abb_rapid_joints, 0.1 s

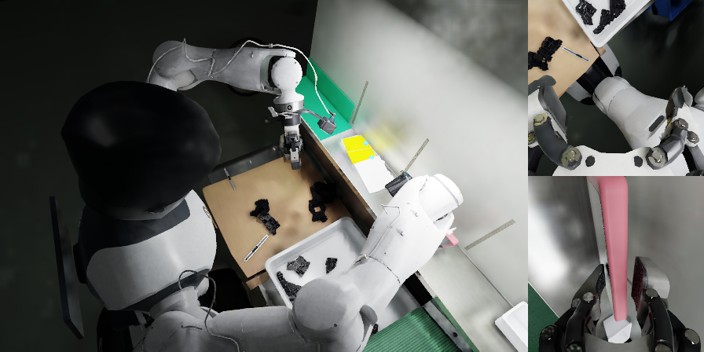R joints 37 -69 -34 -50 -27 -51 37, 681 -245 432, 56 0 -83, 83 -1 56, 31. L joints -38 -52 14 -82 -58 14 -77, 418 59 477, -12 -57 -81, -39 -73 57, 114. Camera 119 -349 1156, 24 50 -83, 90 -44 0
T_ROB_R: MoveAbsJ [36.7,-68.7,-34.3,-49.7,-26.9,-51.2,37.4], vmax, fine, tool0;
T_ROB_R: g_MoveTo 30.7;
T_ROB_L: MoveAbsJ [-37.5,-52.4,14.0,-82.2,-57.5,14.4,-77.1], vmax, fine, tool0;
T_ROB_L: g_MoveTo 113.7;

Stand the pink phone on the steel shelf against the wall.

T_ROB_R: MoveAbsJ [39.6,-61.6,-34.4,-64.4,-33.4,-37.5,36.3], vmax, fine, tool0;
T_ROB_R: g_MoveTo 39.9;
T_ROB_L: g_MoveTo 115.5;
